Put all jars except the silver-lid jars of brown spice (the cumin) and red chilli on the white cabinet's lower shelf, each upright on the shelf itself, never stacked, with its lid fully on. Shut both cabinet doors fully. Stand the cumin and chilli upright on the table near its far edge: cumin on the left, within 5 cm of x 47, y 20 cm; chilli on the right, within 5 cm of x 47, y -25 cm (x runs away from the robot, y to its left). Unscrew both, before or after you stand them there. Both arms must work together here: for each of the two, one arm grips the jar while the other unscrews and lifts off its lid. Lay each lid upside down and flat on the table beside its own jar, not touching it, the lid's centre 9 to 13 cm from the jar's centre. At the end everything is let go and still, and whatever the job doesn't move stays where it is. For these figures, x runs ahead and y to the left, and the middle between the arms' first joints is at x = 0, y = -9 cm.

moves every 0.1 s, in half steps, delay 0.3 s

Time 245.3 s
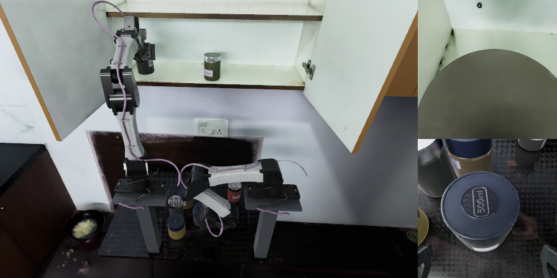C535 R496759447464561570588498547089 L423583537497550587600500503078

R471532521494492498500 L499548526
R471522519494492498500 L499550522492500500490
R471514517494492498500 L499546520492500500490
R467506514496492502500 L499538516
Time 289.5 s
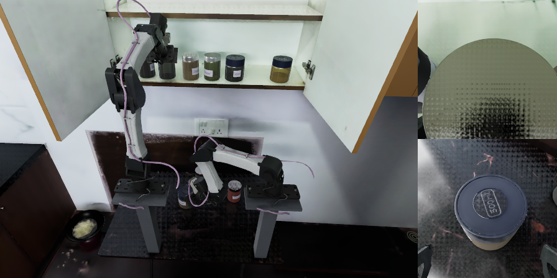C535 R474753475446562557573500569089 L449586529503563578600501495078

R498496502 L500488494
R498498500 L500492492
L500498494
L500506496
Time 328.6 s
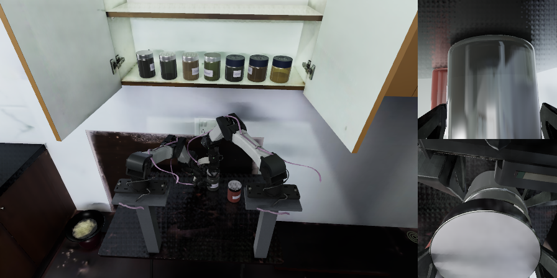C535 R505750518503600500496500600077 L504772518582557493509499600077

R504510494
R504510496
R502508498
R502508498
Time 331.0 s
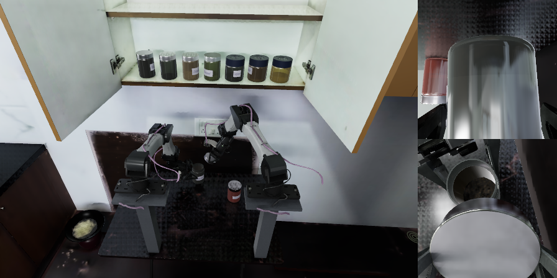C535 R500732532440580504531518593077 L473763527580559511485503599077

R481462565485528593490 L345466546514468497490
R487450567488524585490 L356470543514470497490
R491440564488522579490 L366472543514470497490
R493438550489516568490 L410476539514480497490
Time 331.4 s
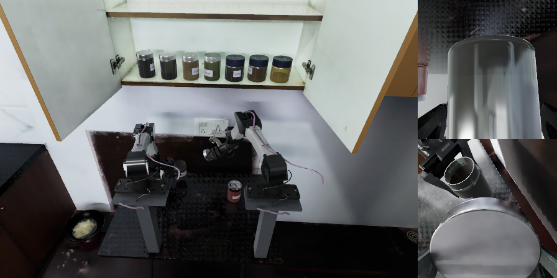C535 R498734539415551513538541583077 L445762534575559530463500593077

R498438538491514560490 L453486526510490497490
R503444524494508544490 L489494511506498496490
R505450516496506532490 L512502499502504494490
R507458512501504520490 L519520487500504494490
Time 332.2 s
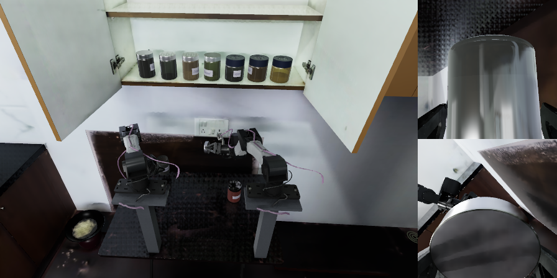C535 R496727549404512524526567570077 L424762540568558546448494585077

R510496503506502502490 L519536481496502496490
R506496502 L517528483
R502496502 L517524485
L515520489
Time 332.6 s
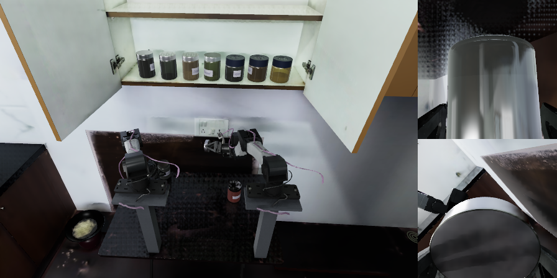C535 R497726549404510525525566571077 L425768537568558544447498585077

L512518493500504498490
L512512495
L512506495
L514506491
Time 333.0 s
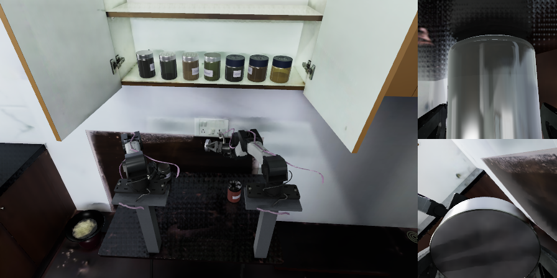C535 R497725549404509525525565572077 L425771536569558544447498585077

L515506489
L514506491
L512506491
L510506491
L506504492
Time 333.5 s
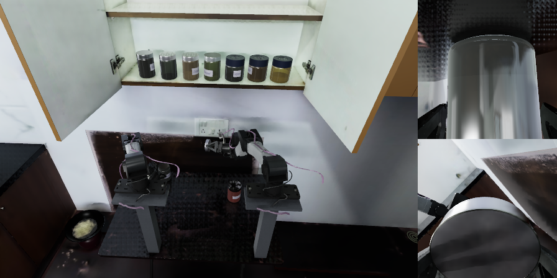C535 R497725549404509525525565572077 L425771537569558544448498585077

L502500494
L502500496
L502500496
L502500496
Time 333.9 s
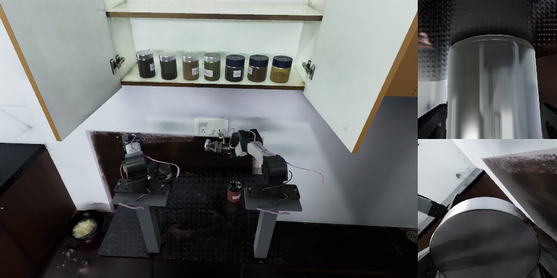C535 R497725549404509525525565572077 L426772536569558543448499586077

L502500496
L502500496
hold
hold
hold
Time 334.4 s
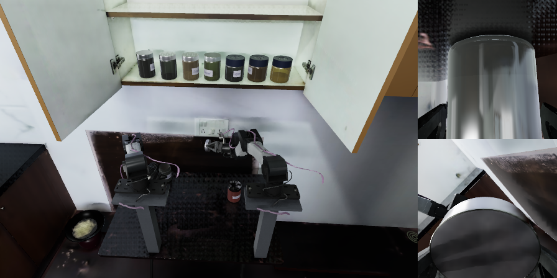C535 R497725549404509525525565571077 L427772536570558543449499586077

L498500500500500500514
L498500500500500500513
L498500500500500500513
L494506502
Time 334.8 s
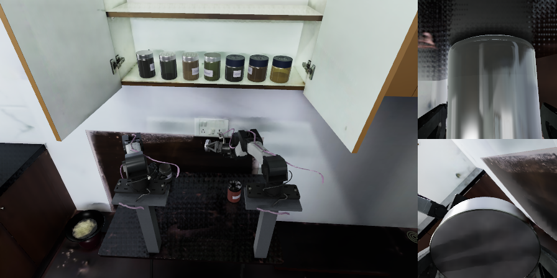C535 R497725549404509525525565571077 L427772536570558542449499586077

L492508502498498506500
L492508502498498506500
L481486511500498506500
L471464519502498506500
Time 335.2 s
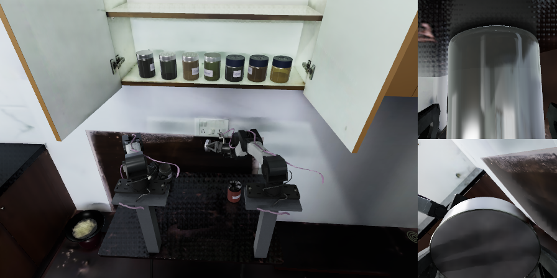C535 R497725549404509525525565571077 L428771536572555543450499586089

L460454506
L446446499504500504500
L442440495508502504500
L450440489510506503500
L477440489516510501500
L496440496520514501500
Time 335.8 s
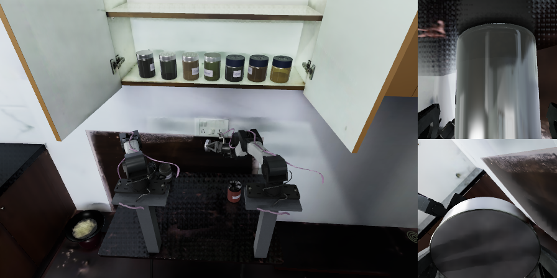C535 R497725549404509525525565571077 L421766533571556543449498586089

L523428511530520504500
L541414528538526504500
L572388544548536506500
L601370553556544509500
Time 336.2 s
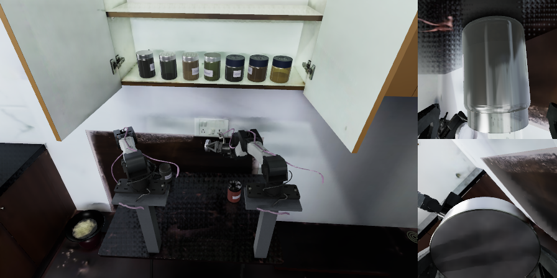C535 R497725549404509525525565571077 L420762529573554542453494588089

L621360554558546509500
L627362553558546507500
L629372557560544499500
L631380559560544493500
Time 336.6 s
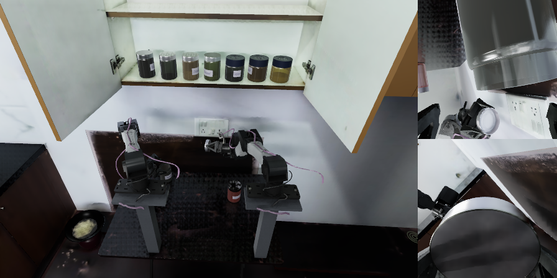C535 R497725549404509525525565571077 L435748532579549536472476593089

L638394549559544485500
L644402541559546481500
L642402543563546483500
L638402543567544483500
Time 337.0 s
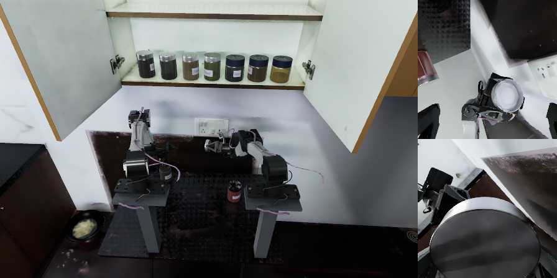C535 R497725549404509525525565571077 L457734537588540527494454589089

L610432534555532489500
L585460524542520494500
L551482521528510497500
L529498518516502499500
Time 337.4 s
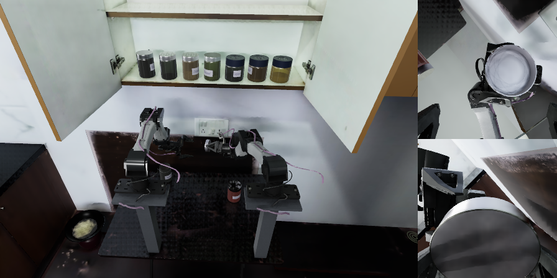C535 R497725549404509525525565571077 L481723542595528515509432573089

L509504514508498498500
L503504512
L499502512
L499500512
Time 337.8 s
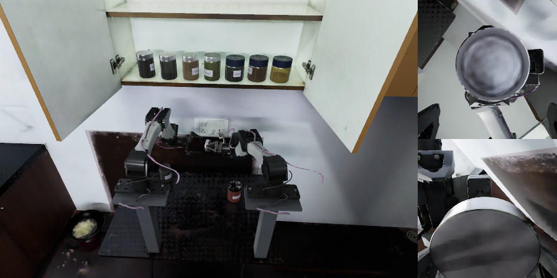C535 R497725549404509525525565571077 L488720544596525513511424564089

L499500510
L500500508
L500502508
L500502508
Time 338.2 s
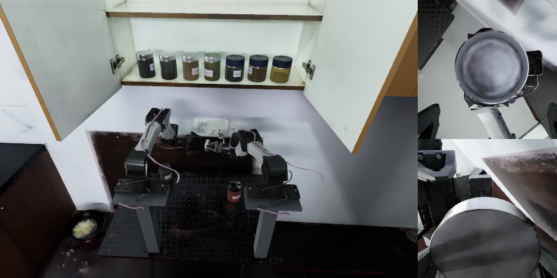C535 R497725549404509525525565571077 L488720545596525513511424564089

L500502506
L500502504
hold
hold
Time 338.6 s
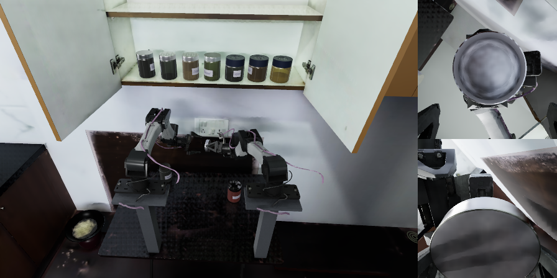C535 R497725549404509525525565571077 L488720545596524513511424564089

hold
hold
hold
hold
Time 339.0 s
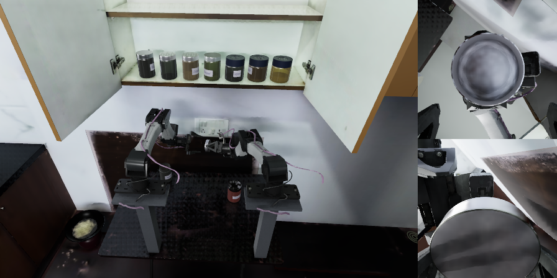C535 R497725549404509525525565571077 L488720546596524514510423563089

L508506498
L516512495498500502500
L530512500500498502500
L546510502
L552506507
L549506513
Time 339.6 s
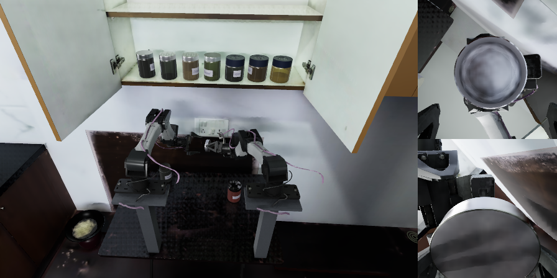C535 R497725549404509525525565571077 L488722545596525515510424564089

L537512514498498500500
L525520513494498502500
L517522515492498502500
L513522513494498502500
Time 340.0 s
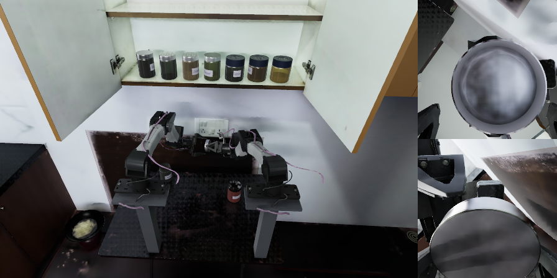C535 R497725549404509525525565571077 L497724546596526514511424564089

L511514511
L510508509498500500500
L510498509500502498500
L508492506
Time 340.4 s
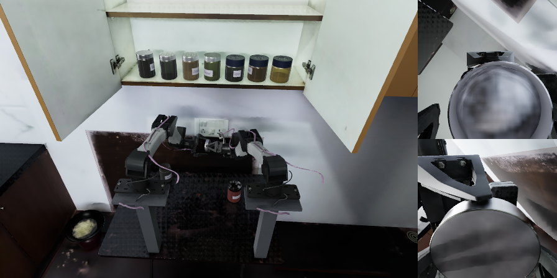C535 R497725549404509525525565571077 L498727549595526515510424564089

L508494502
L506494498
L506494498
L506496496
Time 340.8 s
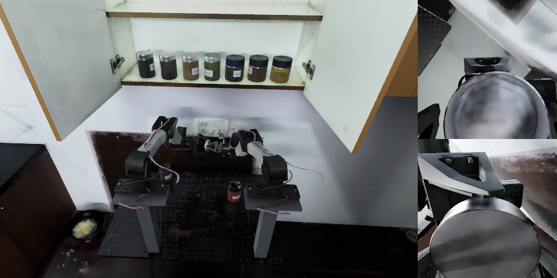C535 R497725549404509525525565571077 L499727550595525516510424564089

L506496496
L506496496
L506496498
L504496498
L502496500
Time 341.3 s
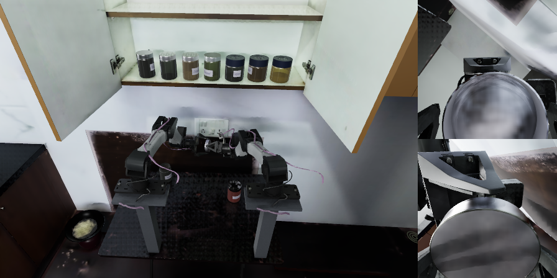C535 R497725549404509525525565571077 L499727550595526515510424564089

hold
hold
hold
hold
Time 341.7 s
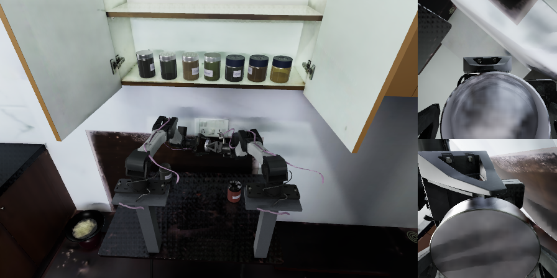C535 R497725549404509525525565571077 L499727550596526515510424565089

L500498500502502498460
L500498500502502498460
L500498500502500498460
L500498500502500500460
L500498500502500500460
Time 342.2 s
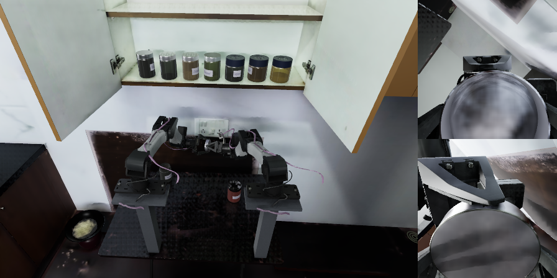C535 R497725549404509526525565571077 L500727550596525514511424564078

hold
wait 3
R498500500500498500514
R498500500500498500514
R500500500500498500513
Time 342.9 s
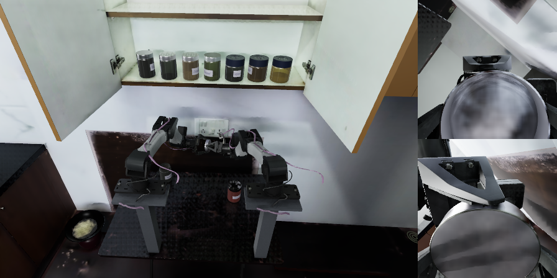C535 R497725549404509526525565571077 L500727550596525514510424564078

hold
hold
hold
R510490497502498500500 L486502505
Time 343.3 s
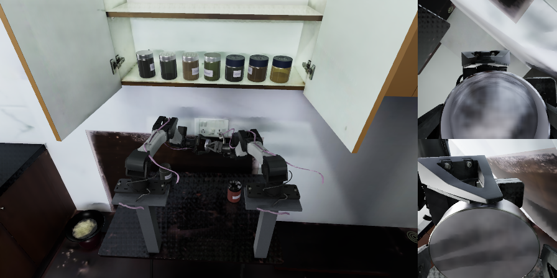C535 R497725550404509526525565571089 L500727550596525514510423563078

R520480497506498500500 L472504509
R549482488496500502500 L437514523507494512490
R575472492490502501500 L404522537515488523490
R593468489468508504500 L373536548526482543490
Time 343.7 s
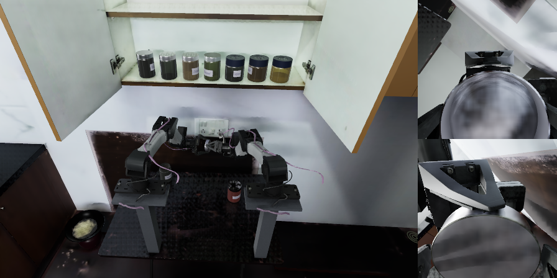C535 R498727547403510524524567570089 L499727550596525514511424564078

R595472481448512505500 L361540553535478562490
R582484470431516508500 L363540547538480578490
R568496463421518508500 L370532541537482590490
R560506457417522510500 L364528545535482594490
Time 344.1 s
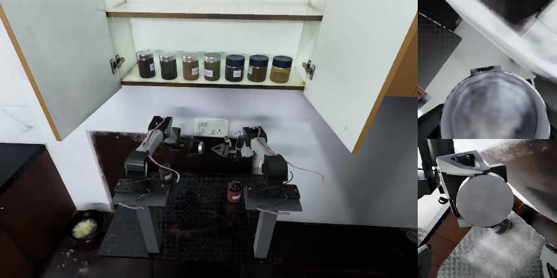C535 R513728543405515527528581552089 L480736553588541524519423560077

R560508453415526508500 L354528545533482596490
R567508449415530508500 L350524534531486590490
R571508448415532508500 L345520522532490584490
R573508444415534508500 L346510502534500582490
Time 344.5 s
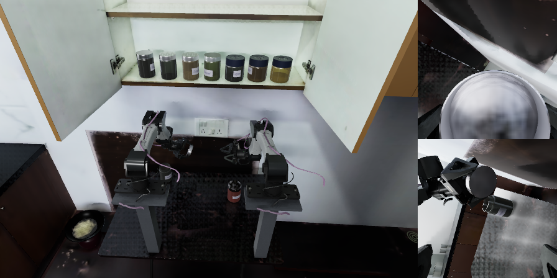C535 R523732533407523529527595512089 L463743555564567537546428552077

R573512436415534508500 L350496494538510584490
R570514427413534508500 L355484477537522590490
R566516423413534510500 L353474470537530594490
R560516421413536510500 L354472448531536598490
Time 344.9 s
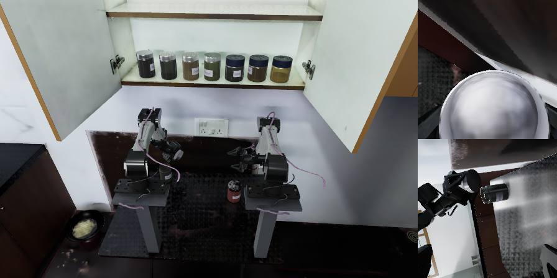C535 R533734524410531532523593472089 L445749549541581543566442548078

R556516421413536510500 L353474436525540597490
R552516423411536509500 L369478437517538589490
R550516424411536509500 L383482448514534581490
R546516424410536507500 L405490471513524565490
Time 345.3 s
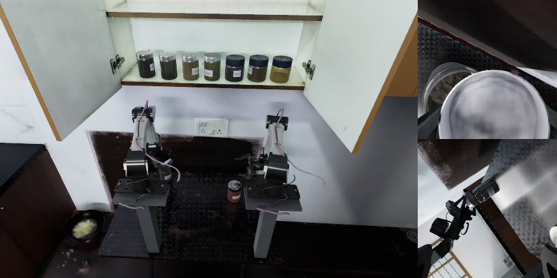C535 R543738510415541532508571430089 L425750532513588546592473527077

R542518420408536507500 L421498486511516551490
R530530419410532507500 L434520499510506535490
R518542419412530507500 L446548489507498524490
R506548430424522506500 L459594476499490512490
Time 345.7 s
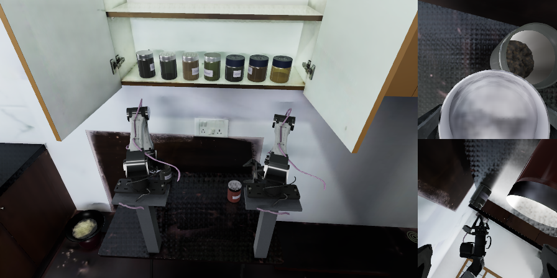C535 R551742500419550529491539408089 L414751524496587549599496514077

R493554436434518507500 L469616474498486506490
R483552445452512506500 L475610489500486502490
R480546459466510504500 L478594495502486502490
R482532469476506503500 L480564501504488502490
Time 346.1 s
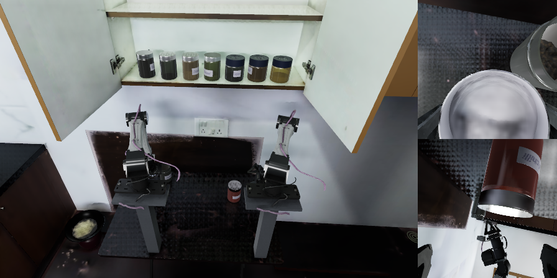C535 R554748496420556523481513403089 L411765520493587549599499516077

R485522477482506503500 L480544503504490502490
R487512477484504503500 L480522501502490504490
R491510476486504503500 L480512501502492504490
R489508473486502503500 L482506499500492504490
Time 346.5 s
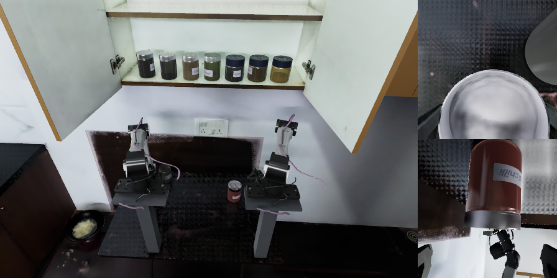C535 R553752494421557522477506403089 L410776520493587549598498518077

R489508471486502503500 L484506497500492504490
R489508471486502503500 L484506495500492504490
R489508473486500503500 L482508495500492506490
R491504478490500503500 L486506497500494504490
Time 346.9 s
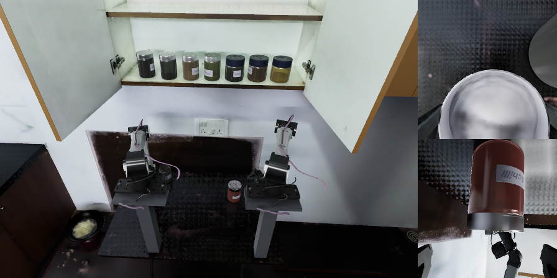C535 R553753495421557523476506403089 L410776520492586550598498519077

R495502484492500502500 L488506495498496504490
R498500492 L492502496
L496502498
hold
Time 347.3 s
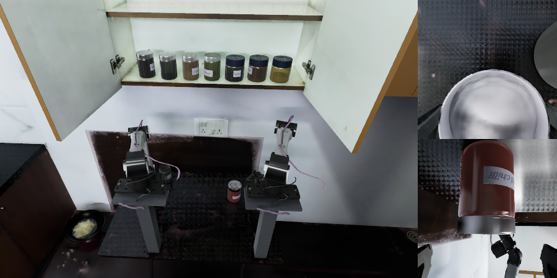C535 R552753492420556520476501403089 L408777520490586550598499521077

hold
hold
L502502496
L502502496
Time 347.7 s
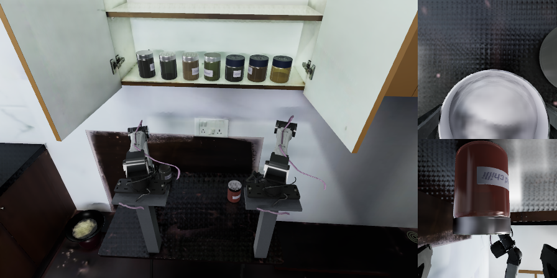C535 R551754491420557520476499403089 L408777520489586550598500522077

R502498504
hold
hold
hold
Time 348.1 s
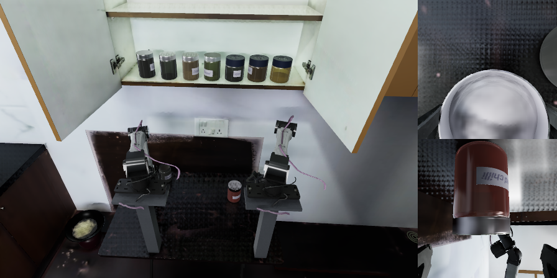C535 R551754491420557519476499403089 L408777520489586549598500522077

R498516506 L502504500
R496532506504500500500 L502508500
R488558507 L502514500
R476576501502500502500 L502520500
R468576500 L502520502
R466568508 L502520502
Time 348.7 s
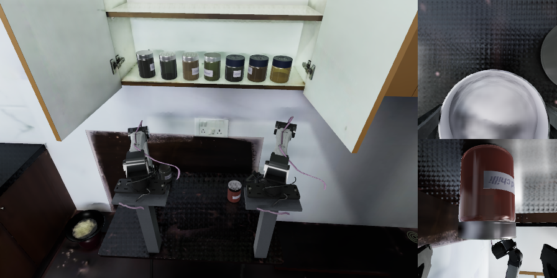C535 R552757493420557520476501403089 L408778520489587549598500522077

R467548516 L502516502
R467534522506502504500 L500514504
R467520520506504504500 L502510502
R467512518504504504500 L502508502
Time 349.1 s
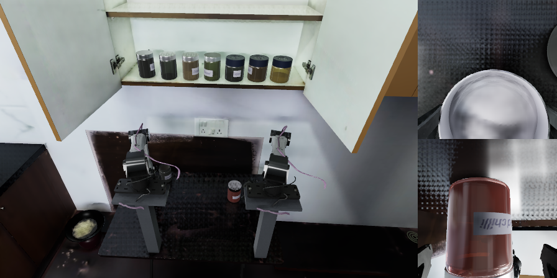C535 R546770493420557518478500403089 L408782519489587549598500522077

R471504515502504504500 L502504502
R477500513 L502502504
R486498509 L500500504
R492498508502504502500 L500500504
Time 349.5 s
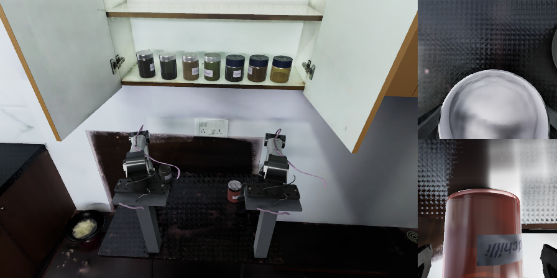C535 R541772495420558519478500403089 L408783519489587549598500522077

R494498504
R496498502
R498498502
R498498504
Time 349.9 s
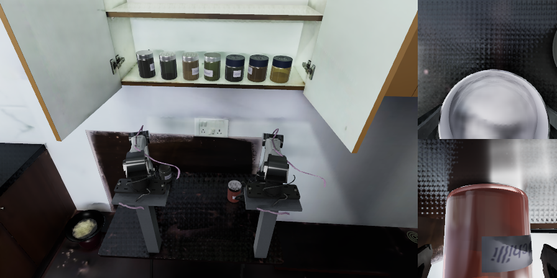C535 R540772496420558519476499403089 L408783519489587549598500522077

R498498504
hold
hold
hold
